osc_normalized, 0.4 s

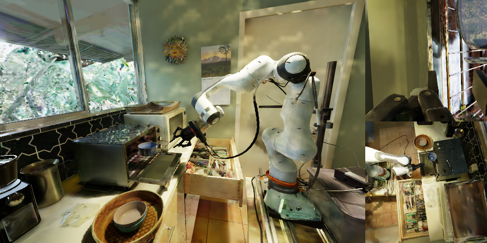R 565 25 179, 74 41 -53, 57 4 82, 36. Camera 202 768 495, 36 -91 -21, -93 -36 -4

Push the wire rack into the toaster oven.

[0.163, 0.025, -0.108, 0.014, -0.088, 0.002, 0.19]
